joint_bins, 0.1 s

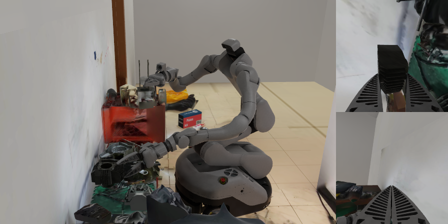R joints -15 -39 -34 -134 55 -35 -14, 593 110 476, 70 72 5, 71 -69 14, 0. L joints 28 37 25 -79 49 22 -12, 807 398 144, 96 15 -25, -25 -2 -97, 70. Camera 1066 1746 934, -32 -88 -34, -94 35 0

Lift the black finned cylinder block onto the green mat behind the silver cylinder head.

128 128 128 128 128 128 128 0 126 124 130 140 127 122 136 63
